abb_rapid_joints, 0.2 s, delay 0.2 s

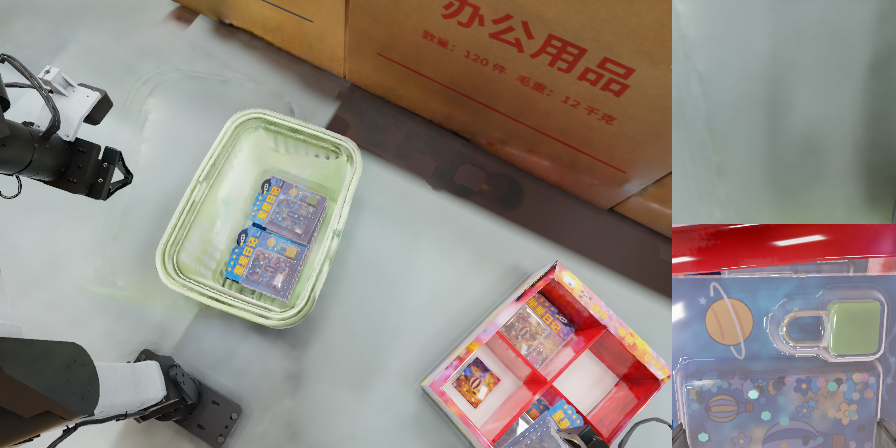R joints -40 80 56 -65 -16 72, 203 -312 111, 20 20 -96, -92 39 -10, 66. L joints 51 89 91 -78 13 39, 229 421 237, 32 5 -94, 18 -98 1, 82. Camera 147 -5 783, 30 16 -94, 48 -87 0
T_ROB_R: MoveAbsJ [-40.4,80.3,55.6,-64.5,-16.4,71.8], vmax, fine, tool0;
T_ROB_R: g_MoveTo 65.6;
T_ROB_L: MoveAbsJ [50.8,88.8,91.1,-78.0,12.7,38.8], vmax, fine, tool0;
T_ROB_L: g_MoveTo 81.9;

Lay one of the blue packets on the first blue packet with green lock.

T_ROB_R: MoveAbsJ [-36.2,84.6,56.6,-62.9,-9.3,74.3], vmax, fine, tool0;
T_ROB_R: g_MoveTo 54.9;
T_ROB_L: g_MoveTo 82.6;
